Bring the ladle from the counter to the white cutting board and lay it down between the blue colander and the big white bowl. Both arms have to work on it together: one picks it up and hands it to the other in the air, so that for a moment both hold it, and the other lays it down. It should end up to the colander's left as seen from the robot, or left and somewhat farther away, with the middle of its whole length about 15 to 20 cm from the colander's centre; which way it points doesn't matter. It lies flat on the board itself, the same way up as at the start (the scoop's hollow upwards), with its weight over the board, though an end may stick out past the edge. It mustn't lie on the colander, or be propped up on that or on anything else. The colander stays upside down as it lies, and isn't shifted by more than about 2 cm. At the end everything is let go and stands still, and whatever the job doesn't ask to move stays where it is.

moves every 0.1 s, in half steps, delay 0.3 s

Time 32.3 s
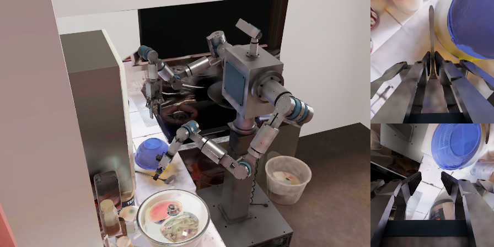C534 R456773667499600500429500430048e484741708 L459816587461590518542500591009e559760537

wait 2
L500498500500500500526
L500498500500500500526
L501498498500500500522
L500496500500500500505
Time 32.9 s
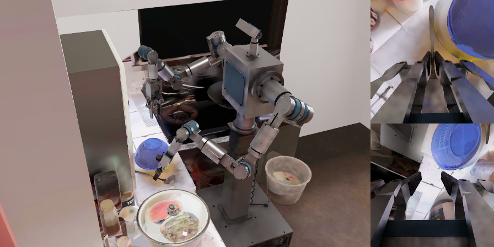C534 R456773667499600500429500430048e484741708 L459816587461590518542500591011e559760537

L503476499500500500517
L504456499500500500517
L515428495500500500511
L528406487
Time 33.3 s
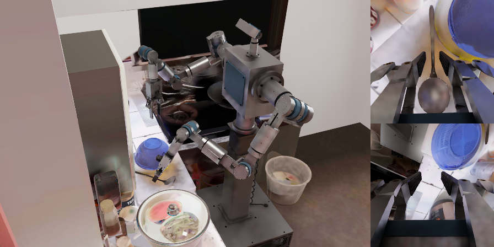C534 R456773667499600500429500430048e484741708 L460816586462591518542500591036e559759537

L536410483
L541422481
L529450485
L516472491
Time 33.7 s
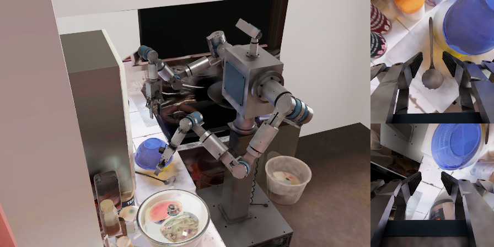C534 R456773667499600500429500430048e484741708 L464800585462591518542500591049e557756535

L508488496
L503496499
hold
hold
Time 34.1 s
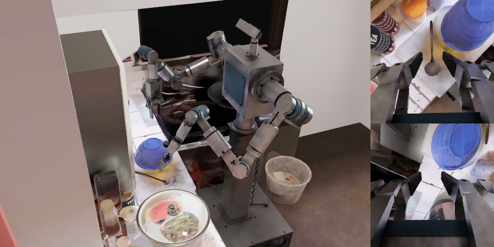C534 R456773667499600500429500430048e484741708 L469791582462591518542500591049e556753532

hold
hold
hold
hold
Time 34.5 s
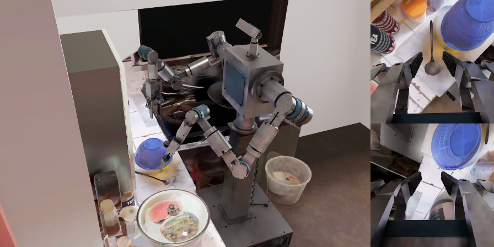C534 R456773667499600500429500430048e484741708 L470791582462591518542500591049e556753532

hold
hold
hold
hold
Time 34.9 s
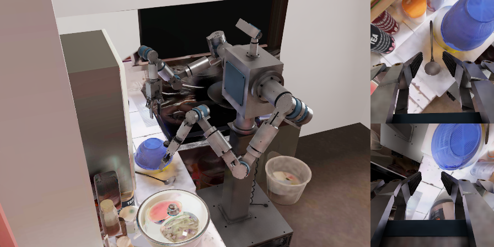C534 R456773667499600500429500430049e484741708 L470791582462591518542500591049e556753532

hold
hold
hold
hold
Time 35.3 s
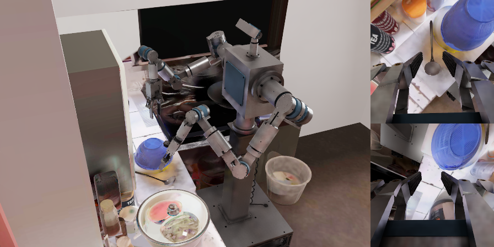C534 R456773667499600500429500430049e484741708 L470791582462591518542500591049e556753532

done
